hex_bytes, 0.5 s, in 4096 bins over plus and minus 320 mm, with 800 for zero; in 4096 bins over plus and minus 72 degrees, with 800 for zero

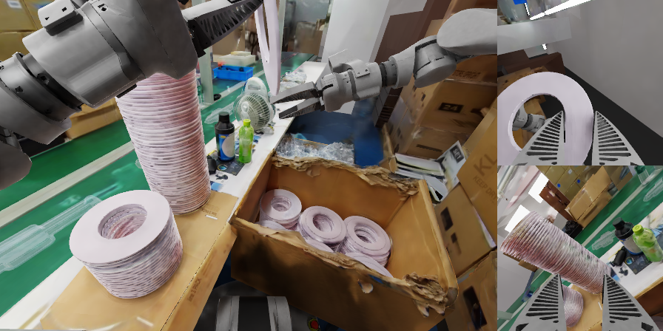R 89 199 545, -90 39 18, 42 71 57, 75. L 7 -51 321, 76 -41 50, -10 -83 -55, 52. Base. Camera 543, 1 59 81, 100 -2 0

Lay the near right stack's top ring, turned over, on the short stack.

676FCB96E4667E68005E2800800800800800800AA2800800800
